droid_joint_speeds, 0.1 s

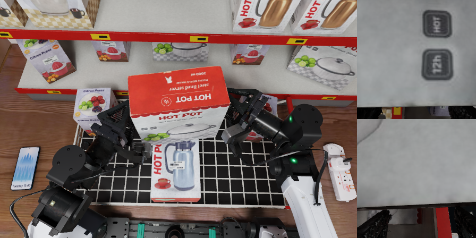R joints 1 61 43 14 -54 -91, 314 -110 350, 59 81 -5, 6 2 100, 63. L joints -25 36 36 -3 3 87, 268 125 348, 90 -43 -6, -7 0 -100, 62. Camera 21 4 864, 41 0 -91, 3 -100 1

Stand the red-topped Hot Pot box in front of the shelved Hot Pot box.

[0.07, 0.20, 0.07, 0.13, 0.24, -0.02, 0.31, 0.27, 0.44, 0.09, 0.35, 0.38, 0.02, 0.31]
